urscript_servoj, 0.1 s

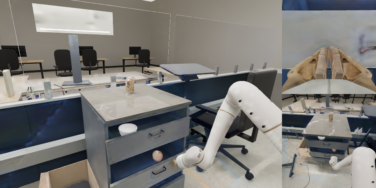R joints -3 51 45 115 -120 58 -49, 607 -90 -396, 72 -9 -69, 13 99 0, 0. Camera 51 634 350, 75 -60 -28, -62 -78 1
servoj([-0.0448, 0.8938, 0.7857, 1.9992, -2.0952, 1.0158, -0.8544])
rq_move(255)

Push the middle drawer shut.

servoj([-0.0440, 0.9037, 0.7775, 1.9810, -2.1179, 1.0187, -0.8518])
